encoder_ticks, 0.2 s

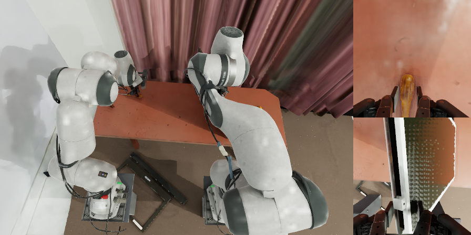R joints -7 -39 20 -138 17 100 5, 337 -173 393, -2 7 -100, 0 -100 -7, 42. L joints -11 29 4 -119 -13 149 96, 584 216 47, 1 -9 -100, -100 7 -1, 33. Camera -180 -41 1171, 47 0 -88, 3 -100 2
1965,1606,2275,475,2240,3186,2099,42,1918,2380,2091,694,1902,3739,3139,33

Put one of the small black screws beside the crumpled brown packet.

1966,1621,2270,490,2242,3197,2081,3,1842,2299,2092,575,1901,3778,2998,34
